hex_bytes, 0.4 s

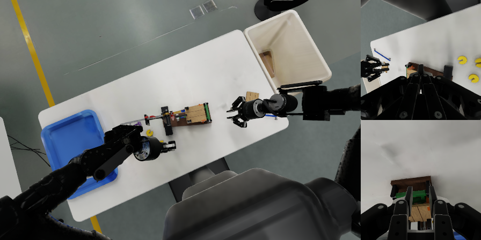R 229 822 125, -44 90 -1, 2 -1 -100, 26. L -31 688 -23, 51 86 -2, -84 50 -19, 0. Camera 926, 0 99 12, 100 0 0

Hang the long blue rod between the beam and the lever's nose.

A447E57C886EA56854B1B800800800800800800FFF
